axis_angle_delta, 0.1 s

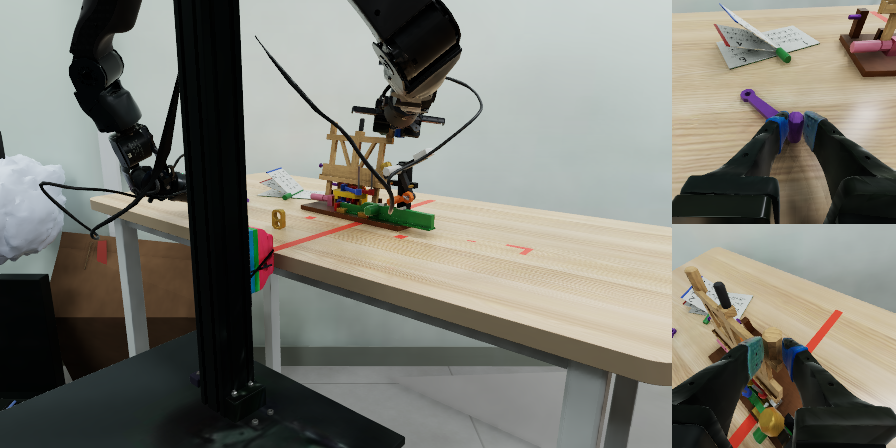R 401 -32 176, 67 63 -39, 64 -76 -13, 15. L 256 268 28, 96 -11 -27, -12 -99 0, 12. Camera -400 -547 230, 75 61 -25, 63 -77 0

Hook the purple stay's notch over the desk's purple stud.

right position: 0.0 0.0 0.0; gripper: 0.0
left position: 0.4 -0.3 1.1; rotation: -0.95 0.23 0.20 7.6; gripper: 0.0
